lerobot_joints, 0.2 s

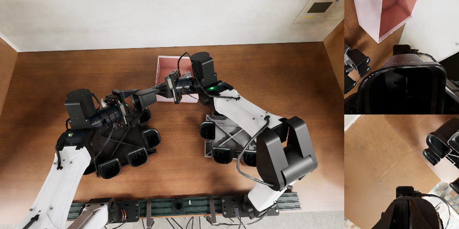R joints 23 110 75 4 -57 104, 393 71 215, 9 95 -30, -68 -16 -71, 12. L joints 1 72 44 -6 46 -102, 341 127 232, 57 -72 -39, 68 15 72, 74. Camera 66 22 794, 37 -1 -93, -4 -100 -1
{"right_j1.pos": 23.2, "right_j2.pos": 110.0, "right_j3.pos": 74.7, "right_j4.pos": 4.0, "right_j5.pos": -56.9, "right_j6.pos": 104.4, "right_grip.pos": 12, "left_j1.pos": 0.7, "left_j2.pos": 72.2, "left_j3.pos": 43.9, "left_j4.pos": -6.0, "left_j5.pos": 46.3, "left_j6.pos": -102.5, "left_grip.pos": 78}

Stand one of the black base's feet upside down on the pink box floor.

{"right_j1.pos": 22.9, "right_j2.pos": 110.4, "right_j3.pos": 75.4, "right_j4.pos": 3.5, "right_j5.pos": -56.9, "right_j6.pos": 103.7, "right_grip.pos": 0, "left_j1.pos": 1.2, "left_j2.pos": 71.5, "left_j3.pos": 43.7, "left_j4.pos": -6.0, "left_j5.pos": 46.4, "left_j6.pos": -102.3, "left_grip.pos": 81}
